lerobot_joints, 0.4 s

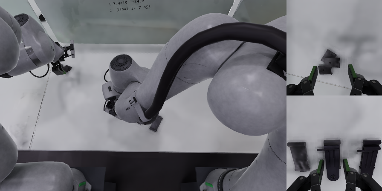R joints 30 24 16 -133 -14 156 -94, 346 79 20, -1 1 -100, 45 90 0, 47. L joints 4 23 6 -131 -16 161 104, 548 416 43, 13 -3 -99, -97 -22 -12, 70. Camera 3 2 849, 43 1 -90, 0 -100 -1
{"right_j1.pos": 30.5, "right_j2.pos": 24.0, "right_j3.pos": 15.5, "right_j4.pos": -133.4, "right_j5.pos": -13.7, "right_j6.pos": 155.6, "right_j7.pos": -94.2, "right_grip.pos": 52, "left_j1.pos": 4.3, "left_j2.pos": 23.1, "left_j3.pos": 6.2, "left_j4.pos": -131.1, "left_j5.pos": -16.0, "left_j6.pos": 160.6, "left_j7.pos": 104.0, "left_grip.pos": 77}

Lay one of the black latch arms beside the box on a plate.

{"right_j1.pos": 28.0, "right_j2.pos": 18.3, "right_j3.pos": 17.8, "right_j4.pos": -135.6, "right_j5.pos": -10.6, "right_j6.pos": 152.2, "right_j7.pos": -97.1, "right_grip.pos": 52, "left_j1.pos": 4.3, "left_j2.pos": 23.1, "left_j3.pos": 6.2, "left_j4.pos": -131.1, "left_j5.pos": -16.0, "left_j6.pos": 160.6, "left_j7.pos": 104.0, "left_grip.pos": 77}
